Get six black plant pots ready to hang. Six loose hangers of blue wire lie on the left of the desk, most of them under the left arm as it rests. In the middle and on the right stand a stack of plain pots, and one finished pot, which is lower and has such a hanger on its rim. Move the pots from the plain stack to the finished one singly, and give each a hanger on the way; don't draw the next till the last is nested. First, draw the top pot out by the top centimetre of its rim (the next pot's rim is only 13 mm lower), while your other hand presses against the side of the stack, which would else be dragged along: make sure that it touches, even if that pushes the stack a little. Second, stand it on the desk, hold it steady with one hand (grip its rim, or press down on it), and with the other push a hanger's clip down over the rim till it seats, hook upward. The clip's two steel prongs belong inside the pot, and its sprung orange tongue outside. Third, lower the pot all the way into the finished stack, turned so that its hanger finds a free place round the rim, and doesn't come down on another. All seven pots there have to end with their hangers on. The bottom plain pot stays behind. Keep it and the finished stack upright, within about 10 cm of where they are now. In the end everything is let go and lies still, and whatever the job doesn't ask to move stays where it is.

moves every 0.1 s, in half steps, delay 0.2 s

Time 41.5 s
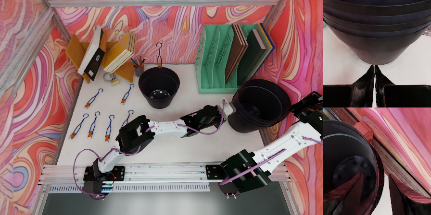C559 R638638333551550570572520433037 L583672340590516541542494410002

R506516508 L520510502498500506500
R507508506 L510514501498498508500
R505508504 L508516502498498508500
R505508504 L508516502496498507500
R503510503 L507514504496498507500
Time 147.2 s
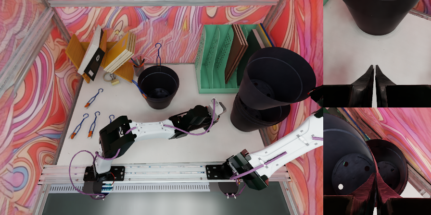C559 R626602332550539577572531438002 L564670334585532542547488413003

R469458505508496494500 L393522489479488529500
R462464508509494497500 L385528487478488531500
R451464510509490497500 L368542481475488536500
R463462506510494495500 L388536485478488531500
R455460505511492493500 L386532483478488531540
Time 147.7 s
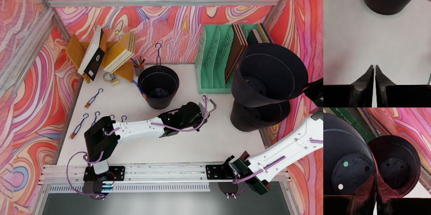C559 R617599334542539582576534445002 L549670333579545543554485417003

R448464507511488493500 L383534480478488531540
R435468514510482495500 L365544476475488536540
R458470508510490495500 L385540480478490531517
R462480508508492494500 L383536478476490530512
R461490511506490493500 L381540473476490532500
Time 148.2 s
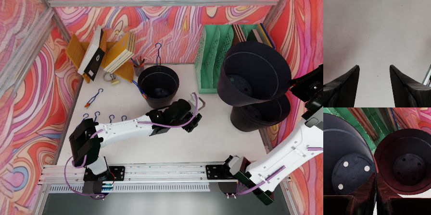C559 R603597336527537589584536459002 L535669334571556544561484422054

R449500518506484493500 L365546468472488538500
R470498516506492493500 L384542470476490532500
R480506519507494492500 L383540467474490530500
R480510523508492488500 L377544463474490532500
R470526531506486487500 L363548461471488535500
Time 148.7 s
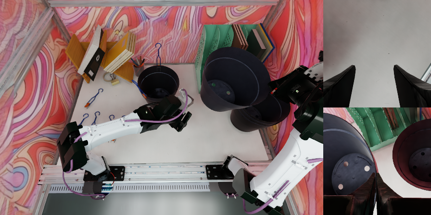C559 R589600336512538592589536473002 L522669334562565544568484428057

R483512528506492487500 L386542464474492530500
R488510526510496486500 L384540461474492530500
R488512526513496485500 L381544458472492531500
R477530527511492484500 L367548456469490535500
R484516526510494486500 L383542457472492531500
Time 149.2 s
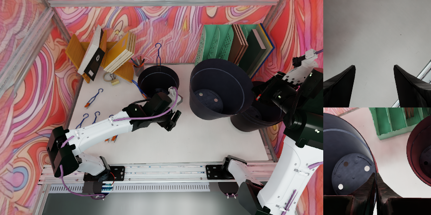C559 R580611338499542591593533486002 L507670333553574542574485434057

R489514530513496485500 L383540452474492532500
R488518532515498486500 L379542449472492531500
R478532531515494486500 L367544450471490533500
R483518528514496488500 L383542452472492529500
R489514530516500490500 L381540450472492531500
